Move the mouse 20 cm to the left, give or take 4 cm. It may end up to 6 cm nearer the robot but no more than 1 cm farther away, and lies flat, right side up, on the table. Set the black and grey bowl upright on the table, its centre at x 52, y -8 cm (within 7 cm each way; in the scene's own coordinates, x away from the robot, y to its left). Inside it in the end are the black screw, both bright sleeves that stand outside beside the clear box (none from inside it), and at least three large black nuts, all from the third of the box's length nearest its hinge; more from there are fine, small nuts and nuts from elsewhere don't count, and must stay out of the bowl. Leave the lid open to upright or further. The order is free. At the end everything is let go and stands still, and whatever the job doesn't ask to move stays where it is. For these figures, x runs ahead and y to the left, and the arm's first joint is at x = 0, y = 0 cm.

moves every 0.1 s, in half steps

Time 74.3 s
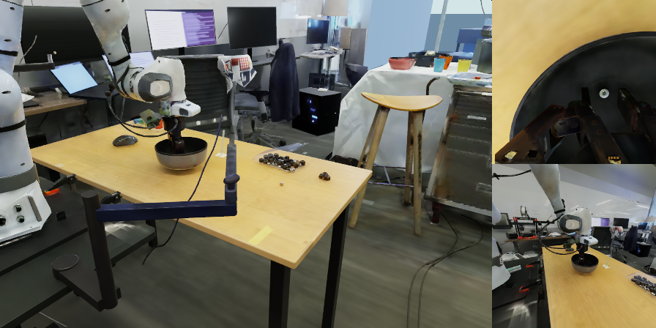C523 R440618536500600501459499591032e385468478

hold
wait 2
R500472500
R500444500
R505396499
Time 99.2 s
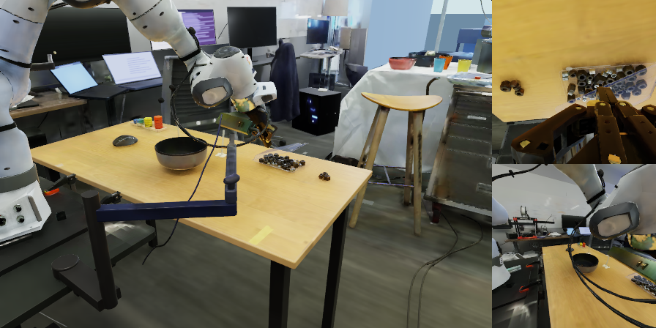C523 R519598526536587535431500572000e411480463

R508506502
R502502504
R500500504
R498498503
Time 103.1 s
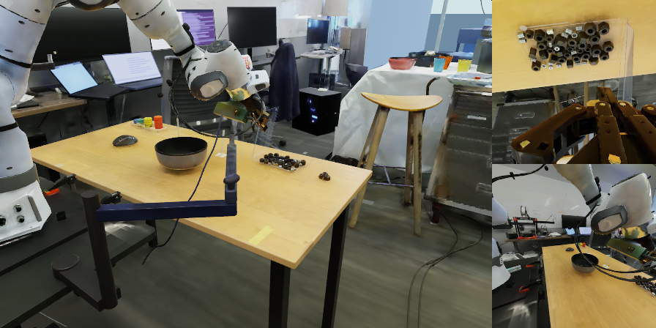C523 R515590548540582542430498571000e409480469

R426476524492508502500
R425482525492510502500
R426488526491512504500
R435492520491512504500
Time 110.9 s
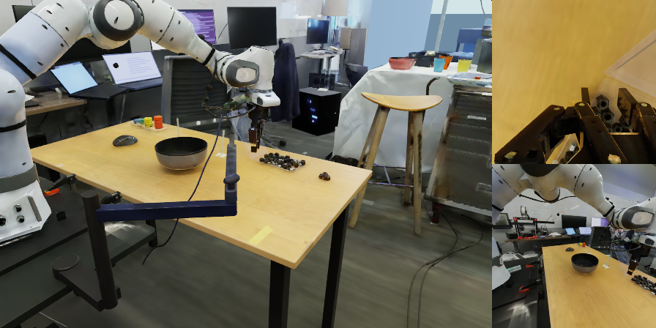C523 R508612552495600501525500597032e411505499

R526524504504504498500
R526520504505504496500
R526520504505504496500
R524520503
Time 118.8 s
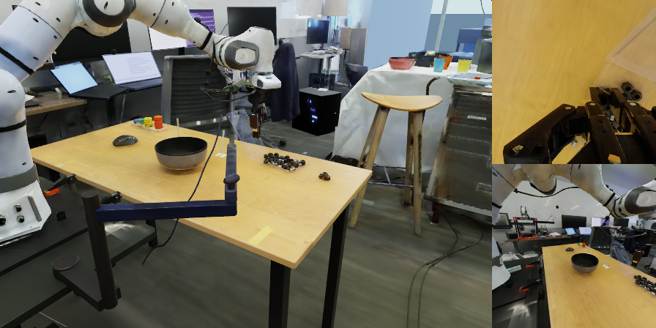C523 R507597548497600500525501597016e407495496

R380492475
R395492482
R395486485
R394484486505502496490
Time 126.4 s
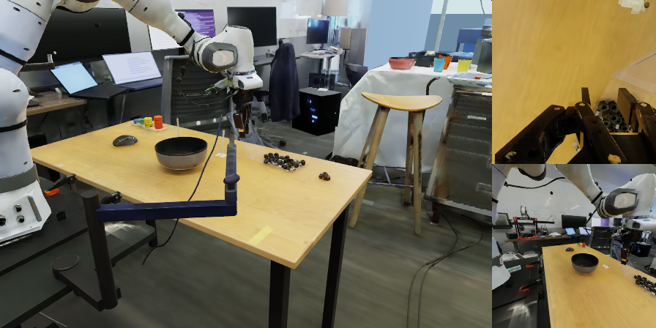C523 R500595546505600507528492596032e398483492

R581504555500504500500
R561504550
R559510558502504501500
R559518565502506501500
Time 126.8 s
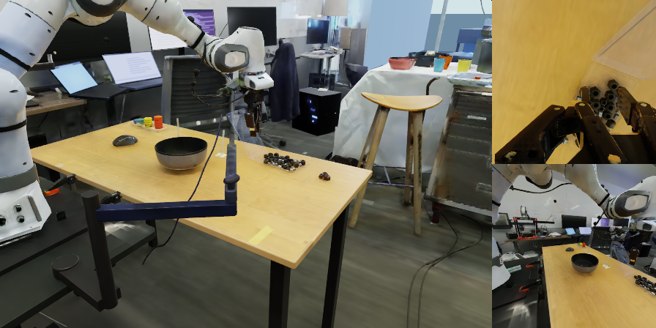C523 R509596553506599509528490595032e404491495

R548514556502506501500
R540538547499506502500
R529552538497506501500
R522554529496506502500
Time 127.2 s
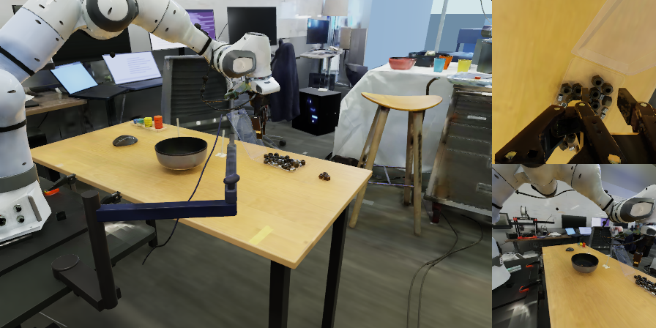C523 R514601559506599510528488595032e409500497

R515554523496506502500
R512546519497506501500
R510536515499506502500
R509528512499506502500
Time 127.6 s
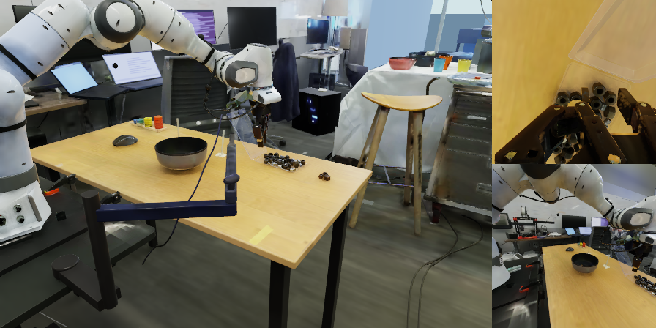C523 R515609560505599509529489595032e412506499

R509520512
R507516511
R506516513
R505516512
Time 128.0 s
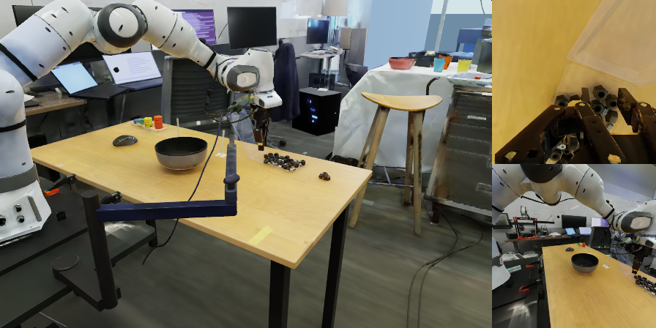C523 R515613561505599510529490595032e413509499

R505516512
R506512510
R506508510499506497500
R506502510499506497500
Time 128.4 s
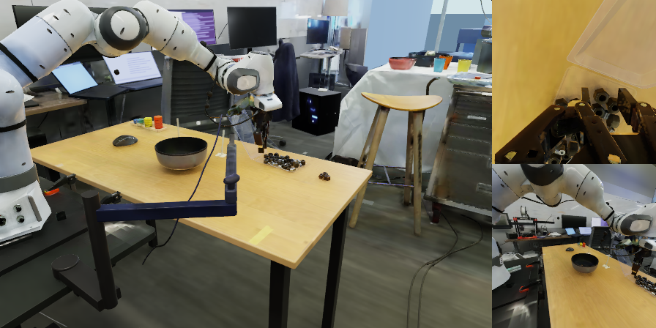C523 R516615561505599510529489595032e413510500

R504498509
R502496508
R502496508
R502496508
R502496508
R502496508
R502496508
R502496508
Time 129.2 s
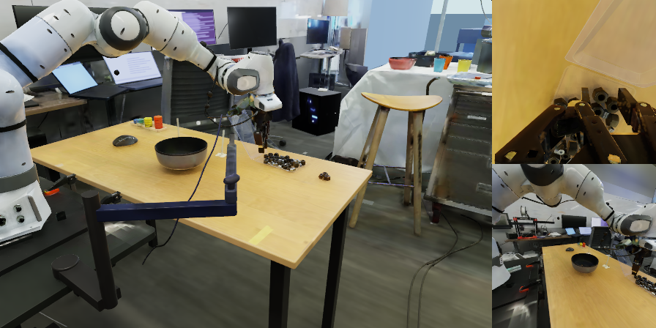C523 R516615561505599510530489595032e413511500

R500498507
R500500504
hold
hold
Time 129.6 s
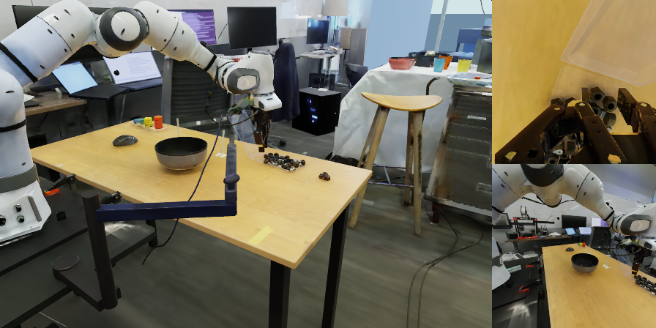C523 R516614562506599510531489594032e413511500

hold
hold
hold
hold
hold
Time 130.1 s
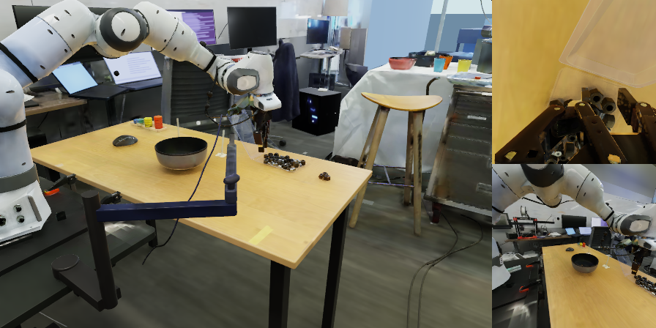C523 R516615563506599510531489594032e413511500

R500498496
R501498494
R501498494
R500500496
hold
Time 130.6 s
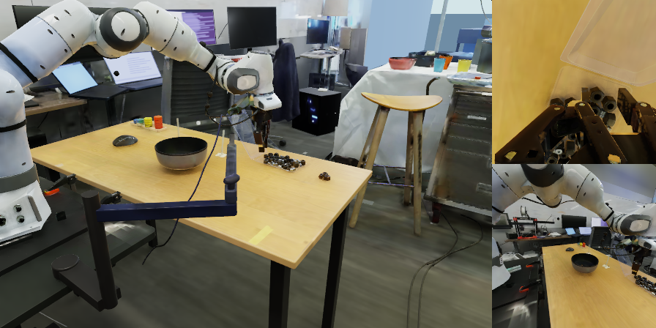C523 R516615562506599509531489594032e413511500

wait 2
R498512496499500502500
R499522495496500502500
R499520495
R501522498
R503522502
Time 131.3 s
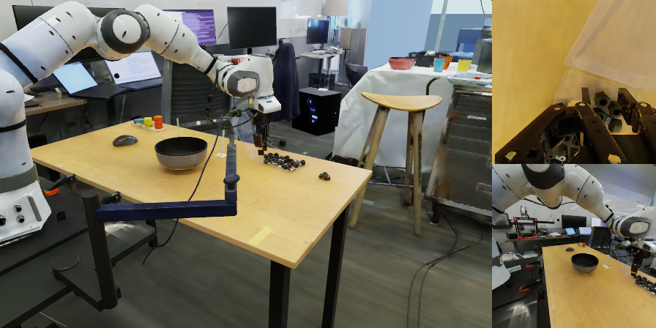C523 R516618561505600508531491595032e413513501

R503516502
R505516503
R506516501
R512514500
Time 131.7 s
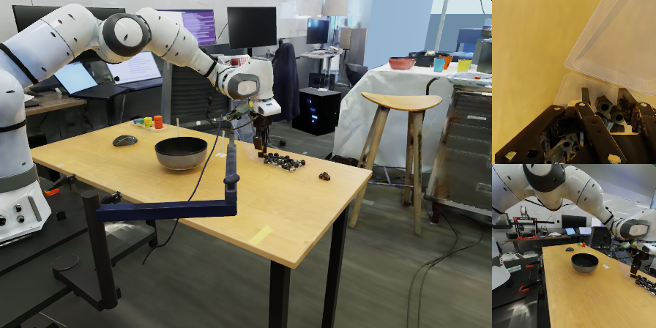C523 R516620562505600507531492595032e414515501

R515512497
R517508499
R515504497
R513500498503500502468
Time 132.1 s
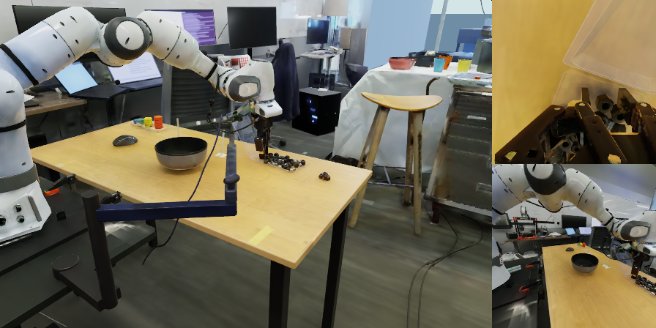C523 R517621561506600506531492595031e414517501

R508500498503500502468
R508498498503500502471
R505500499503500502480
R504500500503500502483
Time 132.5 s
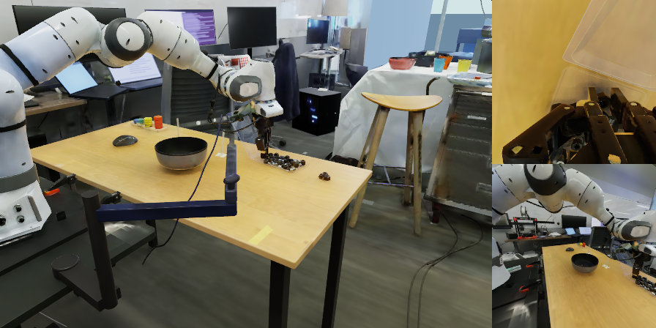C523 R518621561505600506531492595017e415517501

R503500499503500502483
R503500499503500502483
hold
hold
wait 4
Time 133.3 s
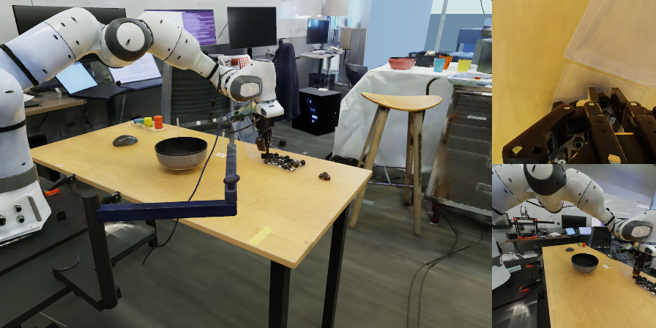C523 R518621561505600507532492595017e415517501

R500502504
R498502503
R498502503
R498500503
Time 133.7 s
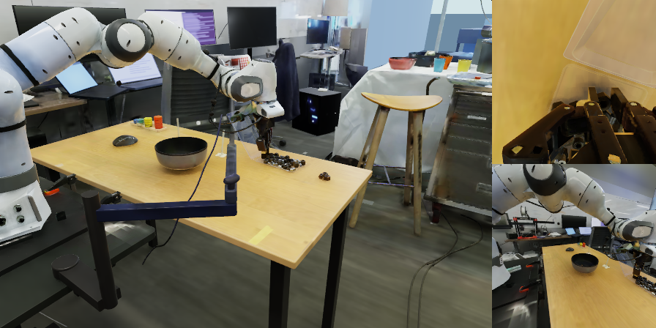C523 R518621561505600508532491594017e416517500

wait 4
R497494501
R497488501
R494464499
R493440496
R488398488
R483362481
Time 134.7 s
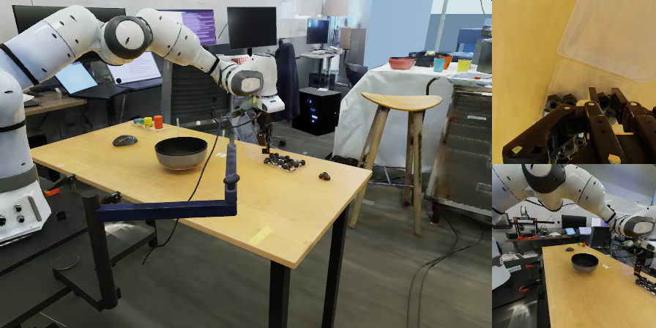C523 R519614562505599509532490594017e415514499

R462362459497502501490
R441378439494506503490
R414422421492510505490
R395458415491514507490
